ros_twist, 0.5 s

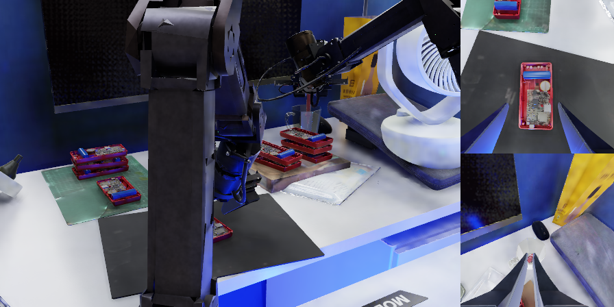R 574 -330 165, 73 -56 -40, -60 -80 3, 9. L 324 100 41, 53 6 -85, 8 -100 -3, 80. Camera -327 438 427, 81 -48 -35, -51 -86 -1

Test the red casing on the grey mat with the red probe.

right_twist: {linear: {x: 0.000, y: -0.002, z: -0.052}, angular: {x: 0.00, y: 0.00, z: -0.01}}
right_gripper: {position: 0.000}
left_twist: {linear: {x: 0.029, y: 0.004, z: -0.044}, angular: {x: 0.00, y: 0.00, z: 0.00}}
left_gripper: {position: 0.078}
